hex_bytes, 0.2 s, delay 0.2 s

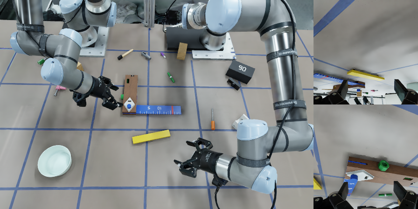R -131 730 462, 60 78 19, -31 1 95, 87. L 129 738 223, -63 64 43, -57 0 -82, 87. Camera 803, 4 86 51, 100 -5 0

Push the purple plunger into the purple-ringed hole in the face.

8088258058267F2831000800800800800800800000
